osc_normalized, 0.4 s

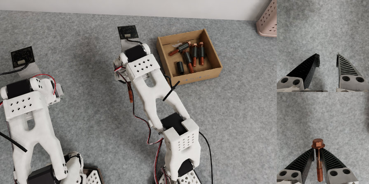R 234 1 94, 20 10 -98, 18 -98 -6, 11. L 174 179 116, 28 12 -95, 39 -92 0, 27. Camera -2 -6 557, 40 -2 -92, 1 -100 2

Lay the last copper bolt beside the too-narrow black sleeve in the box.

[0.187, -0.312, 0.099, 0.010, -0.183, -0.099, 1.00, 0.000, 0.000, 0.000, 0.000, 0.000, 0.000, 0.49]
